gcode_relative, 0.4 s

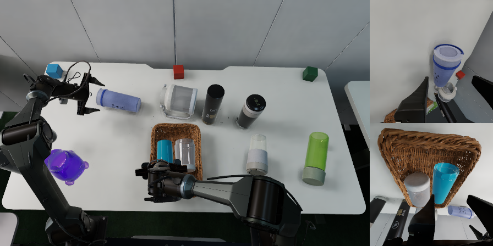R 201 64 126, 39 4 -92, -9 100 1, 75. L 495 346 103, 34 -48 -81, 86 -19 47, 97. Camera 5 1 923, 42 -2 -91, 1 -100 2

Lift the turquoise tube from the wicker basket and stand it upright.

T1 G91 G1 X0.3 Y-2.1 Z-6.9 A-0.4 B0.5 C0.0 S74.2
T2 G91 G1 X3.4 Y-5.8 Z-9.6 A0.0 B0.0 C0.0 S97.5
